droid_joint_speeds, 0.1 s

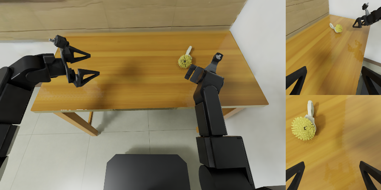R joints -10 -1 3 -93 0 -30 57, 591 -247 96, 67 -24 -71, -43 -89 -11, 99. L joints 15 -37 -6 87 52 -55 -39, 551 220 221, 46 -80 -38, -87 -50 0, 99. Torso joints 40. Base. Camera 217 25 578, 49 1 -87, 1 -100 0

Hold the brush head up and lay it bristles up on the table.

[0.00, 0.00, 0.00, 0.00, 0.00, 0.00, 0.00, 0.01, 0.00, 0.00, 0.00, 0.00, 0.00, 0.00, 0.00, 0.01, 0.000, 0.046, 0.018, 0.00]
